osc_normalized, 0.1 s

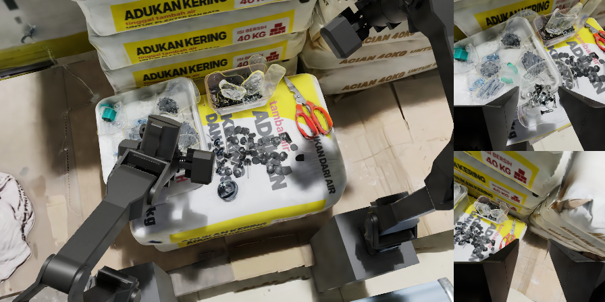R 349 -271 379, 52 0 -85, 37 -90 23, 39. L 261 102 159, 50 -27 -82, -41 -91 5, 51. Camera -86 79 1025, 35 -9 -93, -25 -97 0

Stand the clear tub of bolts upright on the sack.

[0.000, 0.000, 0.000, 0.000, 0.000, 0.000, 0.06, -0.118, 0.011, -0.010, -0.013, -0.019, 0.001, -0.03]
